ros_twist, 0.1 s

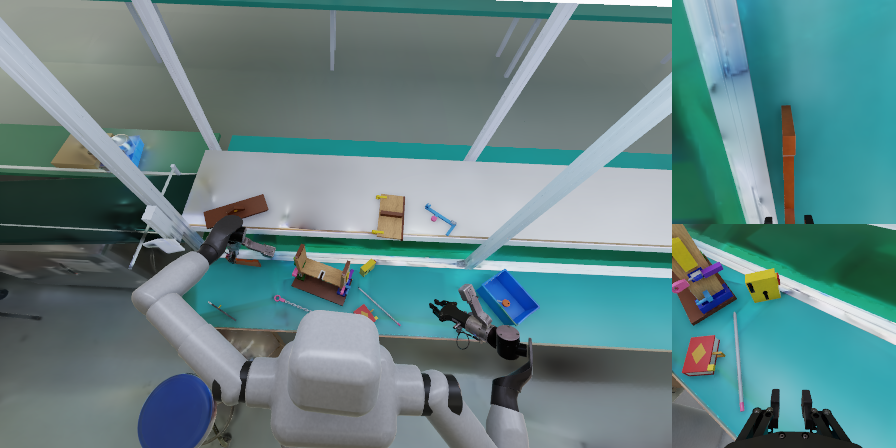R 277 -357 163, 55 56 -62, 60 -78 -18, 21. L 450 447 77, 2 25 -97, -100 7 0, 31. Camera 12 8 1196, 49 1 -87, 6 -100 2

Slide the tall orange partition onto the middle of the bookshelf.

right_twist: {linear: {x: 0.000, y: 0.000, z: 0.000}, angular: {x: 0.00, y: 0.00, z: 0.00}}
right_gripper: {position: 0.021}
left_twist: {linear: {x: -0.009, y: 0.030, z: -0.107}, angular: {x: 0.00, y: 0.03, z: 0.00}}
left_gripper: {position: 0.031}
